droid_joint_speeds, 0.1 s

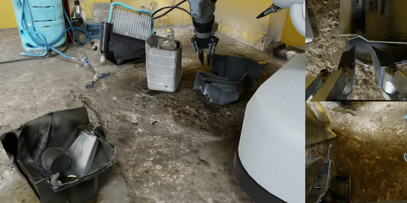R joints -129 58 68 112 39 -7 -25, 260 -460 287, 79 13 -61, 15 -99 -2, 101. L joints -5 -72 87 -98 -76 40 -15, 304 -114 168, 6 -36 -93, -99 -17 0, 20. Camera -142 735 527, 55 -68 -48, -77 -64 0

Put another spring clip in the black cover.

[0.00, 0.00, 0.00, 0.00, 0.00, 0.00, 0.00, 0.00, -0.23, 0.22, 0.27, -0.07, 0.21, -0.14, 0.29, 0.79]
